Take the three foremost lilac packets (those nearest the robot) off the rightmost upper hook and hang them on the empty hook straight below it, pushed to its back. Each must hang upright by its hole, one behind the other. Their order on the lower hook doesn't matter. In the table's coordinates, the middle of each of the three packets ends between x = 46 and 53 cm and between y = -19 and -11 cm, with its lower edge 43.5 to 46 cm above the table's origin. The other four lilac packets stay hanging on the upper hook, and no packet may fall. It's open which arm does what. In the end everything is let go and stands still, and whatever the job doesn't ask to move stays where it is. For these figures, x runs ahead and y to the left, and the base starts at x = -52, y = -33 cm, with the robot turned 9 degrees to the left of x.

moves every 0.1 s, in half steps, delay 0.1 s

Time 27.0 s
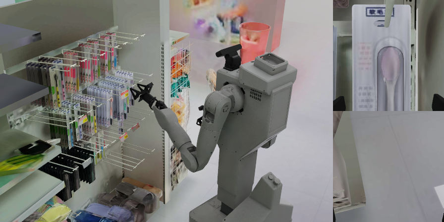C528 R568891947455562565574485566090e660860827 L447781865424456549554500584073e548857763 E500536

L478496513
L491500508
L496500505
hold
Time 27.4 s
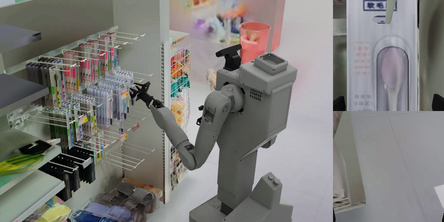C528 R568891947455562565574485566090e660860827 L444781867424456549554500584073e545856765 E500536

hold
L500498503502500501475
L499500502502500501475
L500500500500500500486
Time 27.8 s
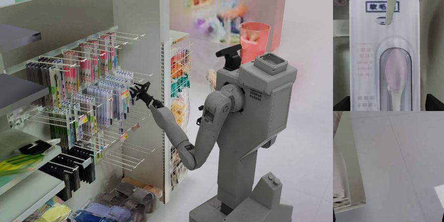C528 R568891947455562565574485566090e660860827 L444781867425455548554500584059e545856766 E500536

L500500500500500500492
L500500500500500500492
L500500500500500500492
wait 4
L521498494
L543498490
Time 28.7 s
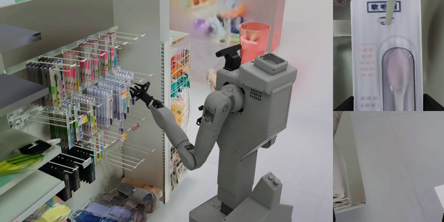C528 R568891947455562565574485566090e660860827 L444781867425455548554500584056e546856765 E500536

L566500473
L578508462
L583508453
L583506451
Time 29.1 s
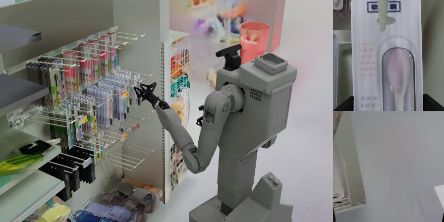C528 R568891947455562565574485566090e660860827 L456779861425455549554501584056e553858759 E500536

L583506451
L583506451
L579506452
L575508454
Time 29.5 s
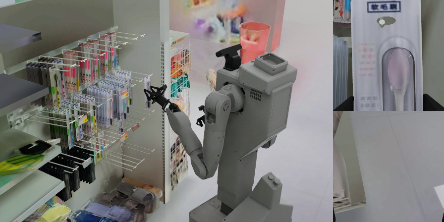C528 R568891947455562565574485566090e660860827 L472779852426454549554501584056e564860748 E500536

L564520463
L555532468
L533552481
L515572492
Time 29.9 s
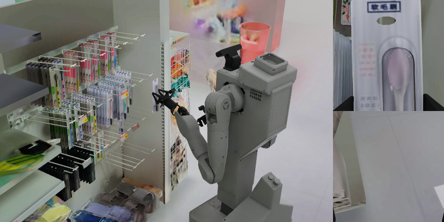C528 R568891947455562565574485566090e660860827 L485783846425455549554501584056e574860738 E500536

L504600501
L503626508
L503644508
L503652508
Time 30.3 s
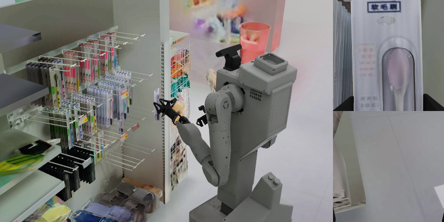C528 R568891947455562565574485566090e660860827 L486802846425454548554499584056e580859731 E500536

L503650505
L503646508
L502630507
L503612505
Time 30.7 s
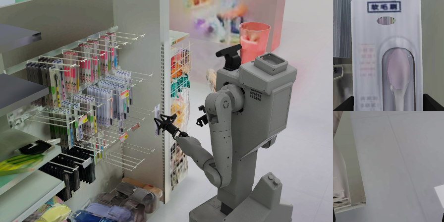C528 R568891947455562565574485566090e660860827 L486831847425455548554500584056e583859728 E500536

L500586506
L498568509
L479536518
L462516528
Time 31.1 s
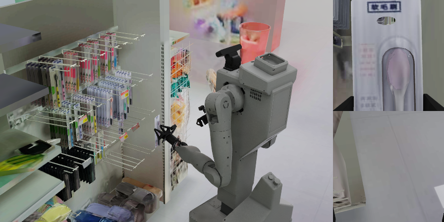C528 R568891947455562565574485566090e660860827 L485849848425456549554501584056e582859729 E500536

L459494528
L463484524
L474484514
L482488511
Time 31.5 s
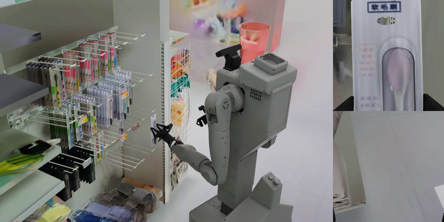C528 R568891947455562565574485566090e660860827 L479848853425455548554500584056e577860735 E500536

L488494508
L490498505
L493498502
hold
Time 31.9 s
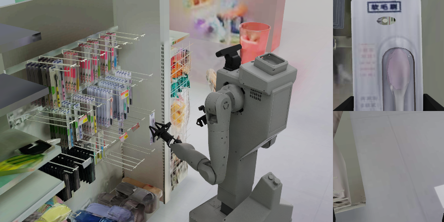C528 R568891947455562565574485566090e660860827 L477846854425455548554500584056e576860736 E500536

hold
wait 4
L495496503
L488492508
L486490509
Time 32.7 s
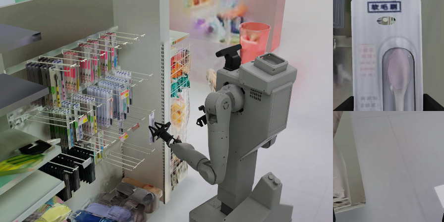C528 R568891947455562565574485566090e660860827 L476846855425455548554500584056e575860737 E500536

L486488509
L488494508
L486498507
L485500508
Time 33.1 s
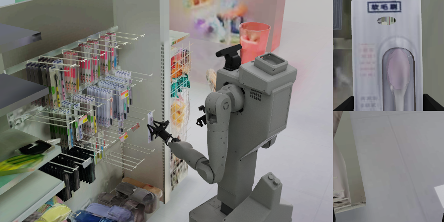C528 R568891947455562565574485566090e660860827 L474845856425455548554500584056e573861739 E500536

L485500508
L488498508
L490498505
L495498503
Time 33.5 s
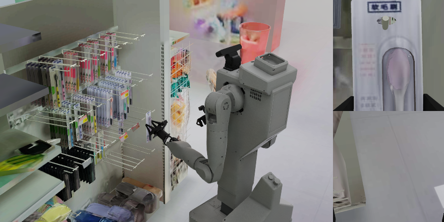C528 R568891947455562565574485566090e660860827 L471845858425455548554500584056e571861740 E500536

hold
hold
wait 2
L482502508
L464504516
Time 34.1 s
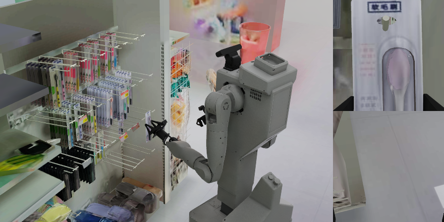C528 R568891947455562565574485566090e660860827 L470845858425455548554500584056e570861742 E500536

L437498530
L419494541
L410494548
L408494550
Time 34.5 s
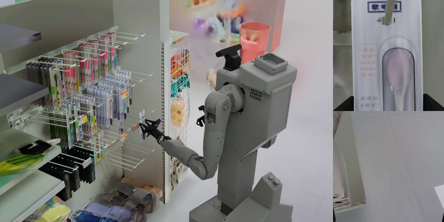C528 R568891947455562565574485566090e660860827 L458846864425455548554500584056e561860749 E500536

L408494550
L410494548
L412494548
L414494547
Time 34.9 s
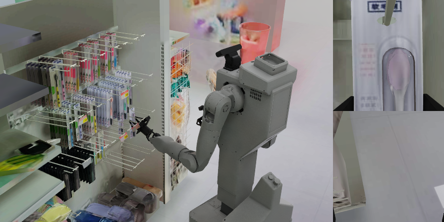C528 R568891947455562565574485566090e660860827 L440846874425456549554500584056e548857762 E500536

L430494537
L445496529
L464498516
L476504509
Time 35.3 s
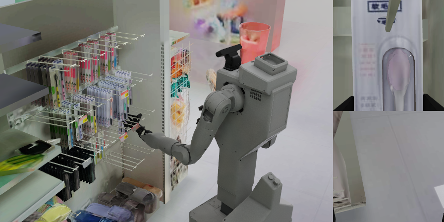C528 R568891947455562565574485566090e660860827 L427845881425455548554500584056e538852773 E500536

L489502504500500500518
L496500499500500500518
L500500500500500500513
hold
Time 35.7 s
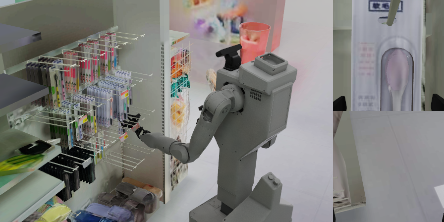C528 R568891947455562565574485566090e660860827 L425846882425456548554500584072e537851775 E500536

hold
hold
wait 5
L519504490
L538510478
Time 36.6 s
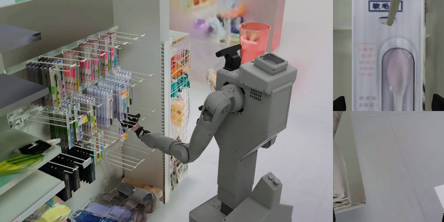C528 R568891947455562565574485566090e660860827 L425846882425456548554500584072e538851773 E500536

L574514458
L597522444
L619524434
L623520432
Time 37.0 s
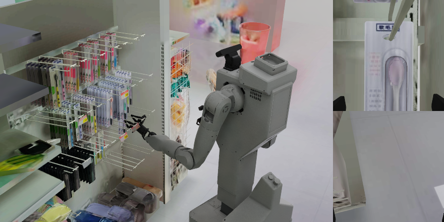C528 R568891947455562565574485566090e660860827 L438845874425455548554500584072e546856764 E500536

L589514453e571520437
L590510452e573514439
L563506468
L577504461
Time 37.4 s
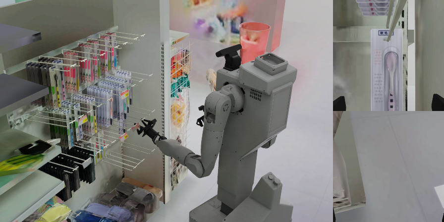C528 R568891947455562565574485566090e660860827 L455846864425455548554501584072e559860751 E500536

L556510472
L570504463
L584510456
L590486449
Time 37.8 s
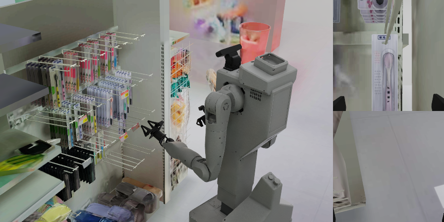C528 R568891947455562565574485566090e660860827 L467846858425455548554501584072e569861742 E500536

L588480452
L560450462
L538424472
L516396485
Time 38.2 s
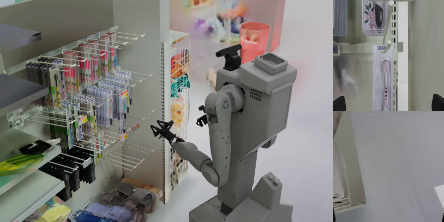C528 R568891947455562565574485566090e660860827 L482840850425456549554501584072e580859731 E500536

L503384487
L496372489
L494364489
L497362492
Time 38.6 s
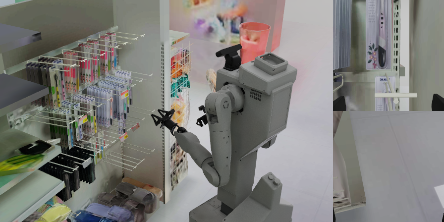C528 R568891947455562565574485566090e660860827 L483817848424457549554501584072e580859730 E500536

L497368492
L490384496
L482396500
L460414515e456506565
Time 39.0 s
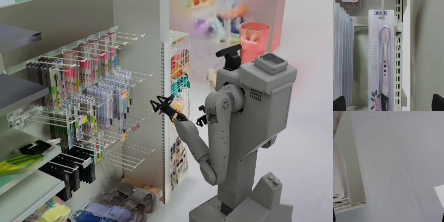C528 R568891947455562565574485566090e660860827 L481792847424456549554501584072e575860736 E500536

L442432529e444502576
L421460542
L414480552
L405494557
